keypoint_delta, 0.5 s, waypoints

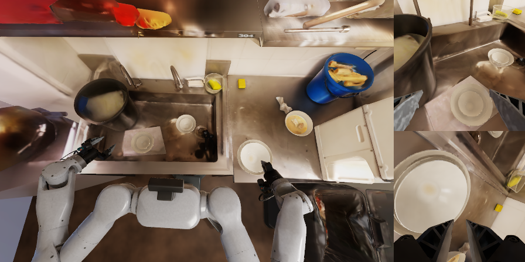R 334 797 78, -8 72 69, -40 -66 64, 14. L -479 808 192, 38 58 72, 89 0 -46, 83. Camera 1140, 0 95 30, 100 0 0

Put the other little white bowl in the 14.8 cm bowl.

R449579659384457502401452489
